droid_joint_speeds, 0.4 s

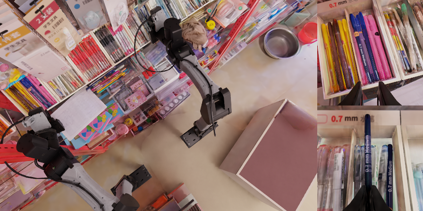R joints -9 95 82 -1 -10 -3, 526 -282 77, 97 2 -24, 3 -100 0, 7. L joints 15 78 77 -22 20 18, 424 287 96, 93 -10 -37, -17 -97 -17, 18. Camera 62 7 802, 18 -13 -98, -59 -81 0

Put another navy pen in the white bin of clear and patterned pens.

[0.00, 0.00, 0.00, 0.00, 0.00, 0.00, 1.00, 0.00, 0.00, 0.00, 0.00, 0.00, 0.00, 0.83]
